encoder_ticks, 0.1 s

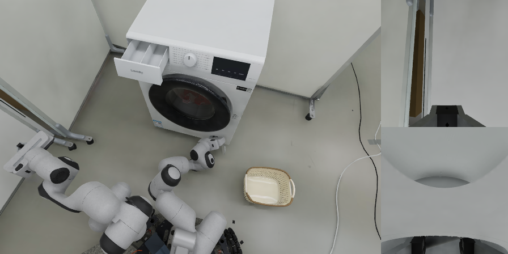R joints 69 71 -54 -125 23 204 57, 638 -183 97, 79 -38 -48, 0 -79 62, 33. L joints 76 -51 -6 -161 -14 192 -127, 121 647 615, 25 96 -13, -97 25 0, 0. Camera 12 -168 1444, 44 12 -89, 27 -96 0
2831,2861,1429,622,2304,4370,2699,33,2908,1469,1979,218,1892,4238,605,0

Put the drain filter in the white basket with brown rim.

2837,2856,1428,615,2303,4368,2698,28,2908,1469,1979,218,1892,4238,605,0
